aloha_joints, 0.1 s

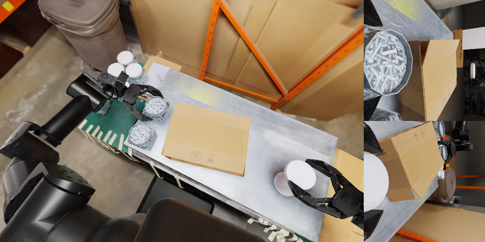R joints 46 -65 -36 -118 -47 4 58, 355 -265 335, 32 85 -42, 94 -35 1, 90. L joints -3 55 -10 -84 32 -12 -81, 376 261 226, 6 -92 -39, -100 -6 -2, 101. Camera 158 49 914, 30 15 -94, 45 -89 0
[-0.060, 0.966, -0.174, -1.458, 0.564, -0.218, -1.411, 0.98, 0.805, -1.129, -0.636, -2.058, -0.824, 0.071, 1.008, 0.87]

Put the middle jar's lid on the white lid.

[-0.051, 0.968, -0.180, -1.452, 0.559, -0.218, -1.411, 1.00, 0.807, -1.075, -0.525, -1.925, -0.765, -0.072, 0.995, 0.48]
